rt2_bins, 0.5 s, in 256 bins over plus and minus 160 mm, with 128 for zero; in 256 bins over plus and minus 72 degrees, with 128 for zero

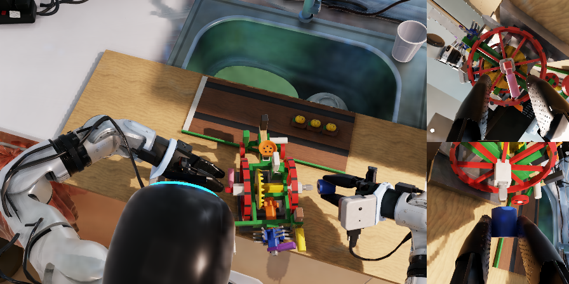R 260 -198 94, 34 79 -51, 70 15 70, 25. L 237 -2 105, -14 -91 -39, 78 14 -61, 38. Camera -90 -50 860, 47 8 -88, 16 -99 0

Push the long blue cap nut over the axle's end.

0 128 128 128 128 128 128 255 128 128 128 128 128 128 130
